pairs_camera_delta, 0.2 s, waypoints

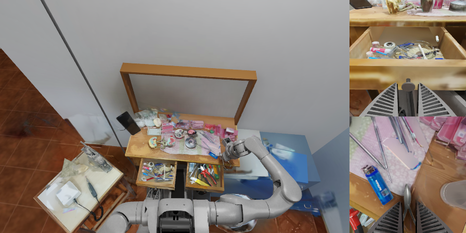R 338 283 1389, -7 35 93, 93 -32 19, 24. L -132 503 1349, 11 -40 91, 99 8 -8, 35. Camera 1334, -2 -56 -83

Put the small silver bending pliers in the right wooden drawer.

R: position x=+0 y=-3 z=+1 rotation rx=+0.5 ry=+0.1 rz=+0.1 grip=-1 | L: rotation rx=+0.0 ry=+0.0 rz=+0.0 grip=+1
